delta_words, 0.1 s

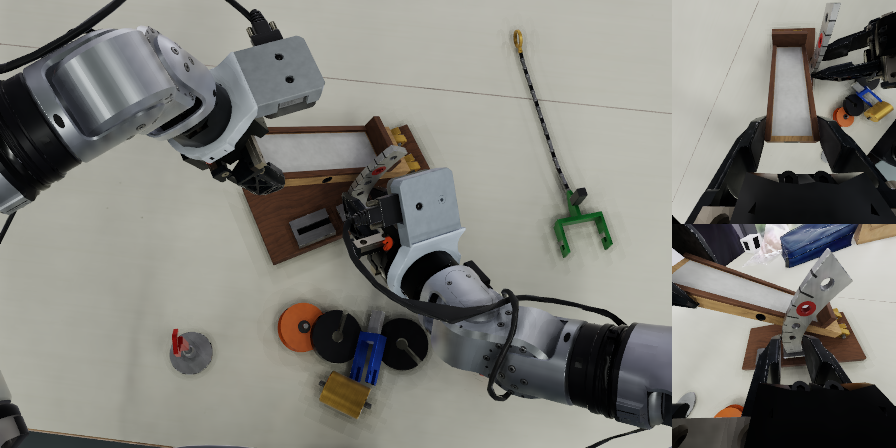R 24 617 257, -45 42 79, 89 25 38, 22. L -62 554 269, 33 93 14, 39 0 -92, 52. Camera 681, 0 94 35, 100 0 0

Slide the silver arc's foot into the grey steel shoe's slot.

R left 1 down 3 tipaway 0 close 10 L close 11
